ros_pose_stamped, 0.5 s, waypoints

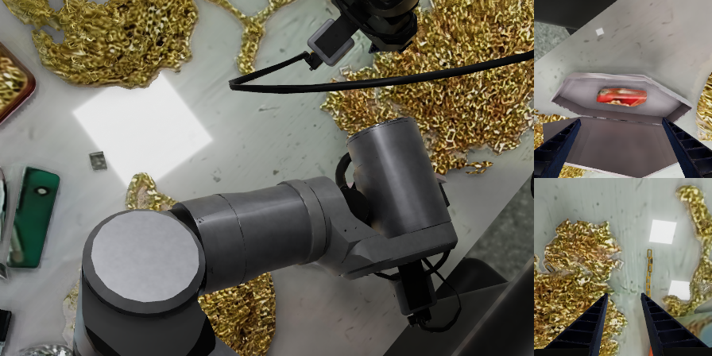R 360 -218 63, 3 9 -100, 100 -8 2, 44. L 185 -23 75, -3 -4 -100, 49 87 -5, 103. Camera 187 169 973, 15 -17 -97, -75 -66 0
right_pose: {position: {x: 0.3599, y: -0.2179, z: 0.0631}, orientation: {x: -0.734, y: -0.678, z: -0.042, w: 0.022}}
right_gripper: {position: 0.0437}
left_pose: {position: {x: 0.1847, y: -0.0225, z: 0.0748}, orientation: {x: -0.252, y: -0.967, z: 0.022, w: 0.009}}
left_gripper: {position: 0.1034}

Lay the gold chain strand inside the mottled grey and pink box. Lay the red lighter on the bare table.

right_pose: {position: {x: 0.4049, y: -0.2189, z: 0.0565}, orientation: {x: -0.713, y: -0.701, z: 0.001, w: 0.002}}
right_gripper: {position: 0.0428}
left_pose: {position: {x: 0.1826, y: -0.0236, z: 0.0684}, orientation: {x: -0.291, y: -0.957, z: 0.002, w: 0.000}}
left_gripper: {position: 0.1031}
